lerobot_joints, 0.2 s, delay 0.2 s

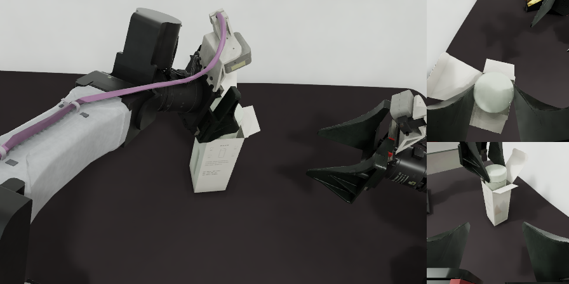R joints 23 44 18 22 -38 -2, 217 -102 208, 47 88 -5, 88 -47 -1, 87. L joints -26 78 54 -4 42 19, 294 45 210, 28 -89 -35, -95 -31 0, 59. Camera -119 194 687, 58 -20 -79, -11 -98 17
{"right_j1.pos": 23.4, "right_j2.pos": 43.7, "right_j3.pos": 18.4, "right_j4.pos": 21.8, "right_j5.pos": -38.4, "right_j6.pos": -1.7, "right_grip.pos": 100, "left_j1.pos": -26.4, "left_j2.pos": 78.2, "left_j3.pos": 54.0, "left_j4.pos": -4.0, "left_j5.pos": 42.2, "left_j6.pos": 19.5, "left_grip.pos": 68}

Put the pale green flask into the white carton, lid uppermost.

{"right_j1.pos": 23.4, "right_j2.pos": 43.7, "right_j3.pos": 18.4, "right_j4.pos": 21.8, "right_j5.pos": -38.4, "right_j6.pos": -1.7, "right_grip.pos": 100, "left_j1.pos": -26.4, "left_j2.pos": 79.5, "left_j3.pos": 52.6, "left_j4.pos": -2.4, "left_j5.pos": 42.0, "left_j6.pos": 19.1, "left_grip.pos": 21}
